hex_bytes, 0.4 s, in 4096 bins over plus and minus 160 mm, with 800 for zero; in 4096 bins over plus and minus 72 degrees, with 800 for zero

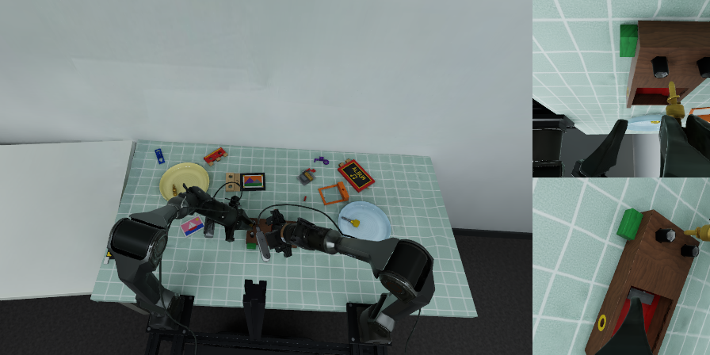R 43 928 371, -34 86 38, -29 -48 82, 58. L -31 925 392, 69 72 -4, 7 -2 100, 12. Camera 1025, 2 85 53, 100 -3 0

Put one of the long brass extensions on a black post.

7FB7FF7FF80080080068481F804816800800800FFF
